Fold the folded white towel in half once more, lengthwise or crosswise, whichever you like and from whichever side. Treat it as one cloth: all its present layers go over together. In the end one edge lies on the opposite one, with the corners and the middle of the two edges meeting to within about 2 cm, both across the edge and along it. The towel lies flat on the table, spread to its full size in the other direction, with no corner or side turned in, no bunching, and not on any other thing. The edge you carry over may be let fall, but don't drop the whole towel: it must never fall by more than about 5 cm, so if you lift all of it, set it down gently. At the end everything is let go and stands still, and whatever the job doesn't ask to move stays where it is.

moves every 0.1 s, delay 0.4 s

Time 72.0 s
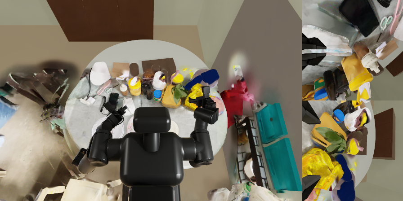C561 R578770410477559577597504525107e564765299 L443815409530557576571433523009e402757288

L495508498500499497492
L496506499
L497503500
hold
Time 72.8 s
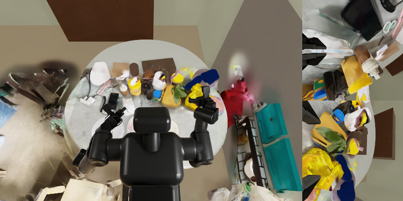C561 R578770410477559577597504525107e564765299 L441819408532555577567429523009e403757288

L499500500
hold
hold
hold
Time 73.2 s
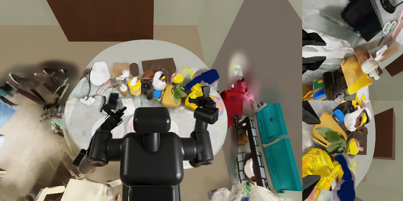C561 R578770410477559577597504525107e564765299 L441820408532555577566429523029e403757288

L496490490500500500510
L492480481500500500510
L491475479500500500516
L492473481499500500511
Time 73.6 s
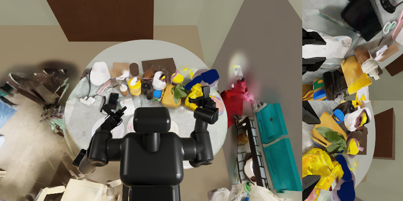C561 R578770410477559577597504525107e564765299 L440820408532555577566429523030e402757286

L494469485500500500507
L496467489
L499481493
L500494497
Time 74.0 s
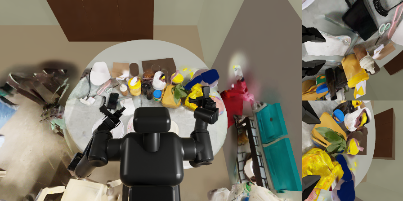C561 R578770410477559577597504525107e564765299 L437810401532555577566429524048e398753280

hold
hold
hold
hold
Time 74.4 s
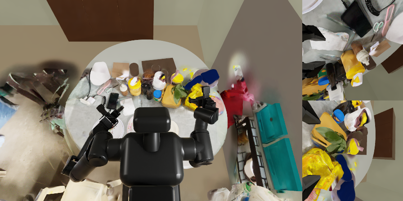C561 R578770410477559577597504525107e564765299 L436802398531555578566429523049e394750276

hold
hold
hold
hold
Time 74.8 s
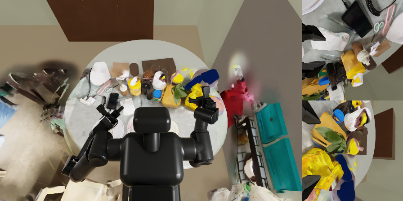C561 R578770410477559577597504525107e564765299 L436801398532555577566429523049e394750276

hold
hold
hold
hold
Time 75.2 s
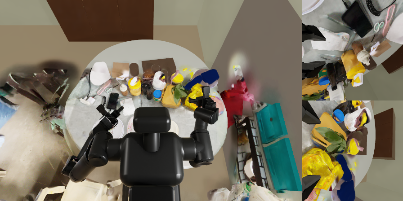C561 R578770410477559577597504525107e564765299 L436801398532555577566429523049e394749276

hold
hold
hold
hold
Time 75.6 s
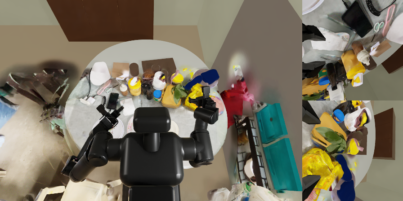C561 R578770410477559577597504525107e564765299 L436801398532555577566429523049e394749276

done
